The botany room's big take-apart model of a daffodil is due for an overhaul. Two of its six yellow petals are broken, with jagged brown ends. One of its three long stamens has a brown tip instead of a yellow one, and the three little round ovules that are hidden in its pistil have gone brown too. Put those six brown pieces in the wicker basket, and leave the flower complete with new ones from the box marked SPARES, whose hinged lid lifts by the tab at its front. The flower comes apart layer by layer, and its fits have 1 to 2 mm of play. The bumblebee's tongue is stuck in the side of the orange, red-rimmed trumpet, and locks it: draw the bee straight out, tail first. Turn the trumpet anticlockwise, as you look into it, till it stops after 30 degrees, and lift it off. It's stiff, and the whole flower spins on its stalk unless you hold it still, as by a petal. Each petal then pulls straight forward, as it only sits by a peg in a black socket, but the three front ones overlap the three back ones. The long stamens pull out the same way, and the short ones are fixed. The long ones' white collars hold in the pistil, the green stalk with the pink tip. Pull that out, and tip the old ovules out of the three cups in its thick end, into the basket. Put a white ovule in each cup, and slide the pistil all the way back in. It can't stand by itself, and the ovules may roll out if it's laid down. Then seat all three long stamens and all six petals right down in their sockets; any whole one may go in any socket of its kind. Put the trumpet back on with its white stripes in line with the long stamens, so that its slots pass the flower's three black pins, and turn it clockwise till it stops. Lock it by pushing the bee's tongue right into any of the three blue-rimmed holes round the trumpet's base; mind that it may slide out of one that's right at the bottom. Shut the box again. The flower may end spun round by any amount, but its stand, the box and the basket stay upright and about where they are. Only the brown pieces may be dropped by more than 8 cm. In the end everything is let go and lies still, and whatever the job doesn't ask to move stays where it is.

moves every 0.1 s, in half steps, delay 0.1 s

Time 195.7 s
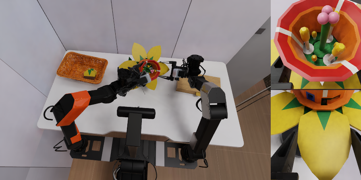C562 R535675376404513524509433573074 L521662366567521571542569441078

L500504506
L500502504498506506490
L498500502497512510490
L498498502493516516490
L500500502491520521490
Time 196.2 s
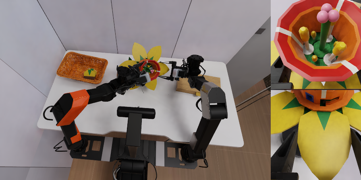C562 R535675376404513524509433574074 L521662366570525567534570438078

L500500502493522520490
L500500504493522520490
L500500504491522521490
L502500504491522521490
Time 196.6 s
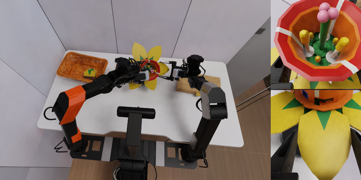C562 R535675376404513524509433574074 L520662366575539554513570430078

L502502504491522523490
L502504504491520523490
L504504504493518518490
L504506504493516514490
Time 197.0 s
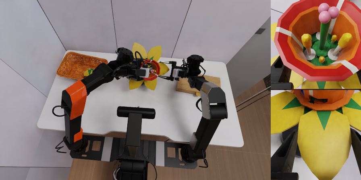C562 R535675376404513524509433574074 L521662366575553539491567426078

L502506504496508508490
L502504504
L500504502
hold
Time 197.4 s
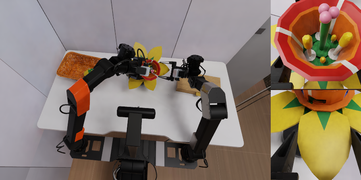C562 R535675375404513523509433574074 L521662366574557534485565425078

hold
R500494508502496494490 L500500502500500502519
R503490512505488488490 L500500502500500502519
R501488514503484486490 L490492495500500500514
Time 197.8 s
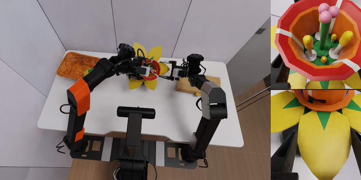C562 R535674376404516522505431572074 L521662366574557535484565426089

R499490514501484486490 L477486487
R501496510498492494490 L457464478
R500500506 L442444471
L444458467490488493500
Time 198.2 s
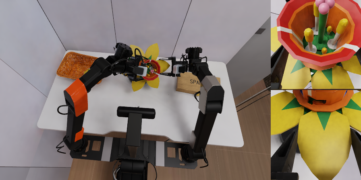C562 R535672378404523515494429570074 L516660364573559534483564425096

L454480467481478489500
L462508462475476491494
L468522458475476491494
L475542441482494497488
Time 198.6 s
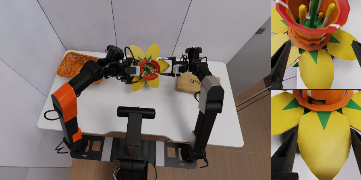C562 R535672378404523514494430571074 L507660359571561536498553415093

L478550423488514503491
L483562411488520507482
L489570407486520509486
L493572414480504503476
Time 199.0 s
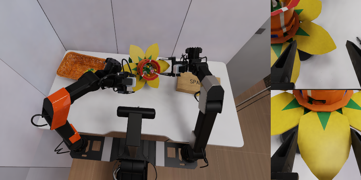C562 R535672378404523514494430571074 L504674346570567525491543410073

L494566428476486495483
L491570442467466492481
L489574451457454488488
L488582463461450488490
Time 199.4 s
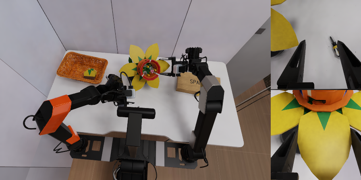C562 R535672378404523514494430571074 L502689334569569522509522403045

L486590471467452492500
L487590477480462495500
L489586483490470497500
L493570486494480498500
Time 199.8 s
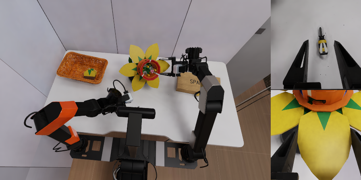C562 R535672378404523514494430571074 L500705331565569532542502409038

L495556488496488502500
L500528492498494502500
L504512494
L506502496
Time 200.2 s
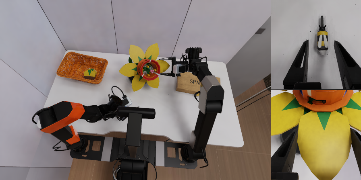C562 R535672378404523514494430571074 L498714330562570536549501413038

L504500498
L504500498
hold
hold
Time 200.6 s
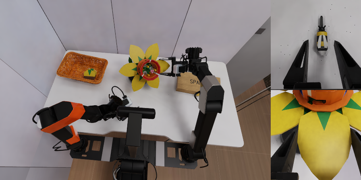C562 R535672378404523514494430571074 L498714329562570536549501413038

hold
hold
hold
R500500500500500500516 L506514504
R500500500500500500516 L510530505
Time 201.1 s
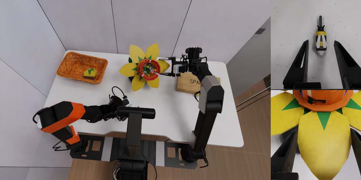C562 R535672378404523514494430571075 L499714329563569536549500413038

R514496499500500500511 L508540506
R528494496 L504546504
R544488495496506500500 L500530504
R548486493490514499500 L498518500
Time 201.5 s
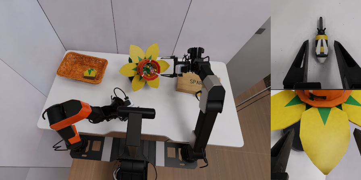C562 R539672378404523515495431572088 L501720330563569536549501413038

R542486492488522501500 L498506500500500502469
R533484488488526501500 L500500502500500502469
R529480484492526502500 L500484500500500500483
R529476486492528504500 L500466500500500500489
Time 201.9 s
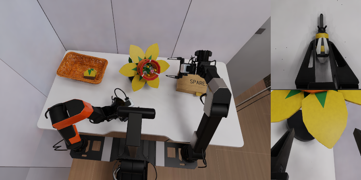C562 R547673378406525525505440580088 L501721330562570535549501413019

R529480486494530504500 L500454500500500500489
R529480486494530506500 L504444504504500496489
R529480484495530510500 L504460502504500494490
R529480486495532512500 L502478500
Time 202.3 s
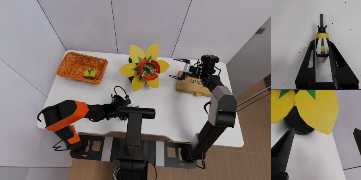C562 R553671376413524544528451582088 L501715330561571535549501413019

R525482487497526510500 L500492500
R519482489498520508500 L500494500
R510486493500512504500 L500496500
R502490494 L500496500
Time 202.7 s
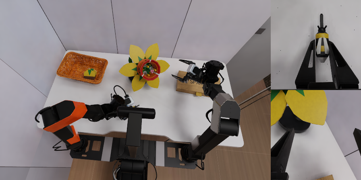C562 R558670375420521557545458579088 L501714330562570536549501413019

R500492496
R498494498
R500496500
R498496500
R498496498
hold
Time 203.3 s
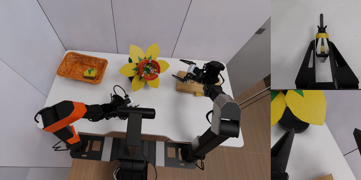C562 R558669375421520558546457578088 L501713330562570536549501413019

hold
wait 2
L500484506498502496490
L501468512498504492490
L501430526495506480490
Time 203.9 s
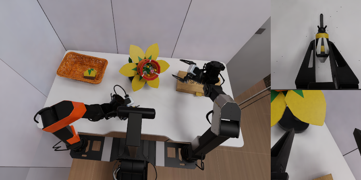C562 R558668375421520558546457577088 L501712330564569533548498412019

L500402534491510475490
L496394542491512478490
L492402543491514486490
L491420545494512498490
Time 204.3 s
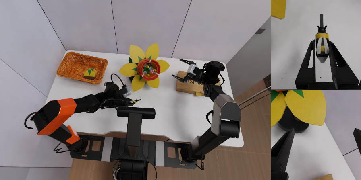C562 R558669375421520558546457577088 L502698333574563522538487409019

L489432547500508506490
L489440551513504515490
L485446557521502521490
L484444567544506526490
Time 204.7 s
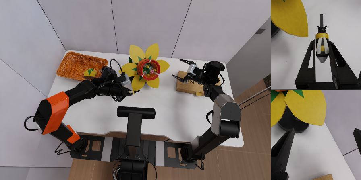C562 R558668375421520558546457577088 L499681342573566518531492405019

L482444577562510530490
L486450571566512530490
L488458567566512528490
L489470561559510523490
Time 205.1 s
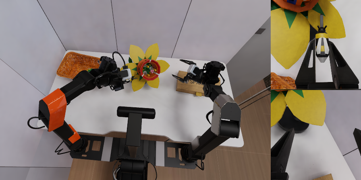C562 R558668375421520558546457577088 L495670356560567543520540410019

L491472559553508519490
L506488540533504514490
L521496525516502505490
L519504513506502504490
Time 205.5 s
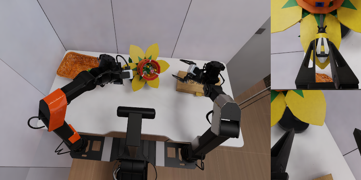C562 R558668375421520558546457577088 L494665365555558560510567427019

L512508505
L504506502
L502504502
L502504502
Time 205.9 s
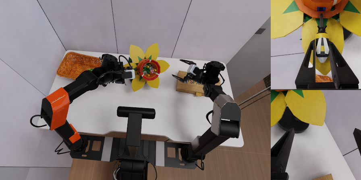C562 R558668375421520558546457577088 L496665366555557561509569428019

L502504502
hold
hold
hold
hold
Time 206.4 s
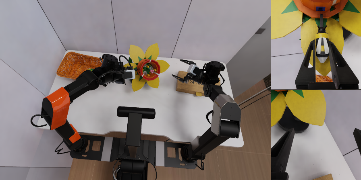C562 R558668375421520558546457577088 L496666367554558561508569428019

hold
L502500500
L504500500502500500490
L510500501
L516502501
L518506503
L518504503
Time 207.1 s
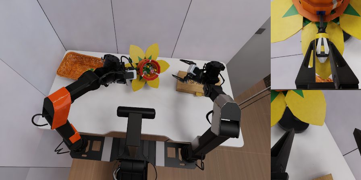C562 R558668375421520558546457577088 L498666367554557561508570429019

L510504503
L506504502
hold
hold
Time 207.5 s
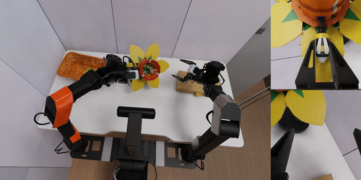C562 R558668375421520558546457577088 L500666367555557561507570429019

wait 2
L510500503
L520502505502498500490
L518502503
L510502501
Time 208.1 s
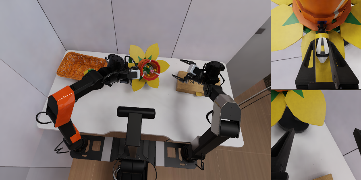C562 R558668375421520558546457577088 L502666368554557562508570429019

hold
hold
hold
L500500500500500500520
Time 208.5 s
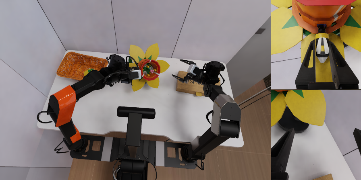C562 R558668375421520558546457577088 L502666368554557562508570429019

L500500500500500500520
L500500500500500500514
hold
hold
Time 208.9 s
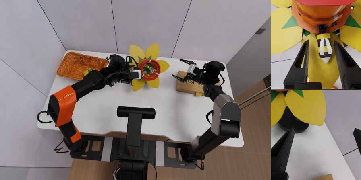C562 R558668375421520558546457577088 L502666368554557562508570429038

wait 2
L487488489
L477478475
L444464467502502500500
L418454465502506498500
L384460477
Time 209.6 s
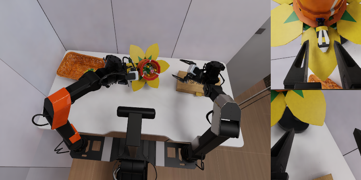C562 R558668375421520558546457577088 L498663364555557561506570429038

L363466492502496496500
L386480501502490498500
L418486505504490500500
L460494500
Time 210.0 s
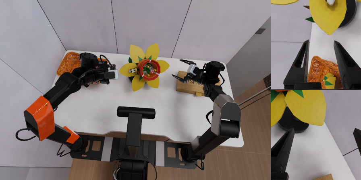C562 R558668375421520558546457577088 L477658363556556562508570429038

L482502501
L494502498
L496504498
L496504498
L496502498
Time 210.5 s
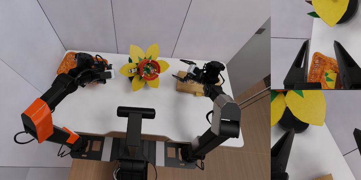C562 R558668375421520558546457577088 L474658363555556563509571430038

hold
hold
hold
hold
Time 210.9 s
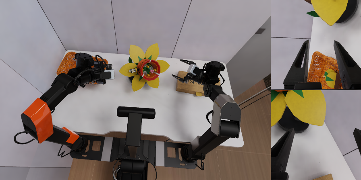C562 R558668375421520558546457577088 L474659363554556563508571430038

hold
hold
hold
hold
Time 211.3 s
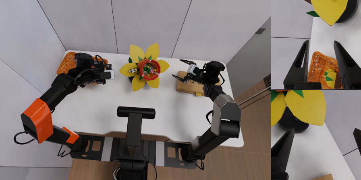C562 R558668375421520558546457577088 L474659363554556563508571430038

hold
hold
hold
hold
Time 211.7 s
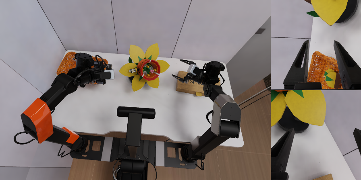C562 R558668375421520558546457577088 L474659363554556562508571430038

done
